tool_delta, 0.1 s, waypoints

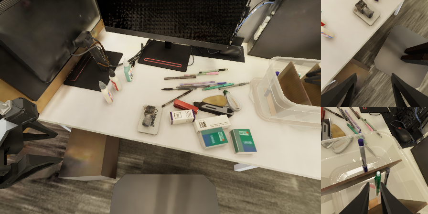R 460 331 296, -58 67 47, 50 -17 85, 17. L -217 291 73, 43 87 24, 49 0 -87, 56. Base. Camera 461, 0 87 50, 100 0 0

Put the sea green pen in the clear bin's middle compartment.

R507508486498501499501 L500500500499500500501 B500500500
